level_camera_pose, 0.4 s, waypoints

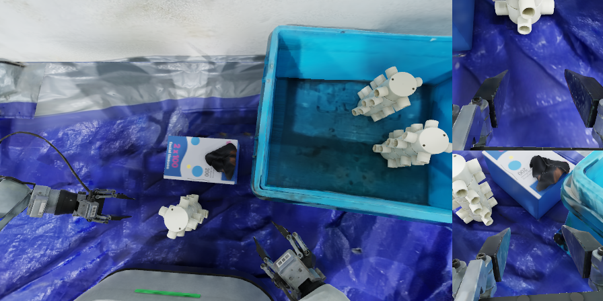R 28 546 -115, -49 70 51, 72 0 69, 53. L -379 698 -82, 73 67 -14, -19 0 -98, 53. Camera 791, -11 99 13, 99 11 0
R507637221451570551572500569053 L405674229573567486481500402053

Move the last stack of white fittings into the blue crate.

R488666218431569521529500596053
